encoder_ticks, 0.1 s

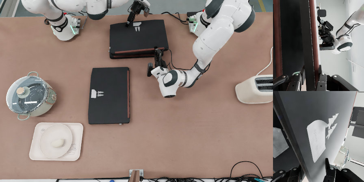R joints 62 80 71 -87 -79 44 74, 0 -51 88, 76 -50 -42, 48 -1 88, 44. L joints -14 54 -21 -101 -33 81 63, 215 147 103, -98 -20 -7, -8 5 100, 29. Camera 854 30 1052, -34 -1 -94, 1 100 -2
2748,2953,2855,1057,1145,2553,2889,44,1890,2663,1806,901,1668,2972,2768,29

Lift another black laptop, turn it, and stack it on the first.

2773,2972,2849,1119,1187,2524,2886,9,1871,2697,1794,933,1671,2963,2762,0
